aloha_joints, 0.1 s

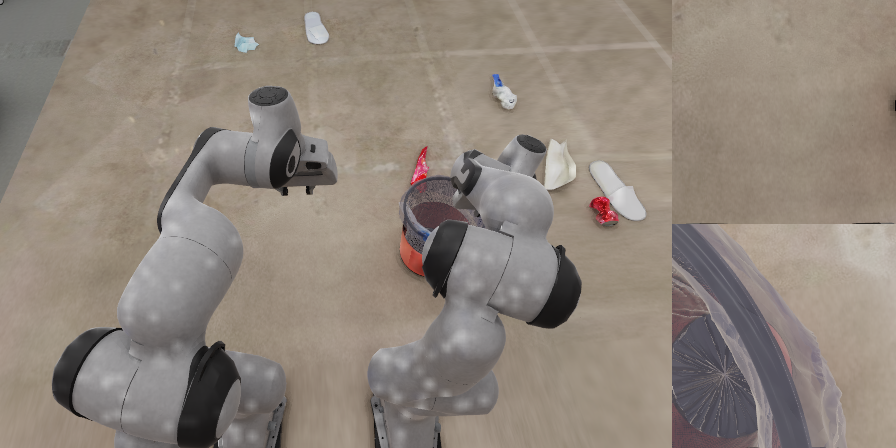R joints -8 5 -19 -128 6 129 15, 471 -434 250, -3 8 -100, 0 -100 -8, 7. L joints -8 -25 -6 -131 -8 107 33, 405 78 443, 0 -10 -100, -1 -100 10, 46. Camera -140 -13 1188, 52 0 -85, 1 -100 1
[-0.147, -0.438, -0.109, -2.288, -0.144, 1.873, 0.584, 0.59, -0.138, 0.085, -0.323, -2.231, 0.111, 2.251, 0.254, 0.09]

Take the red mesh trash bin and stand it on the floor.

[-0.147, -0.438, -0.109, -2.288, -0.144, 1.874, 0.583, 0.60, -0.146, 0.105, -0.325, -2.248, 0.141, 2.293, 0.217, 0.00]
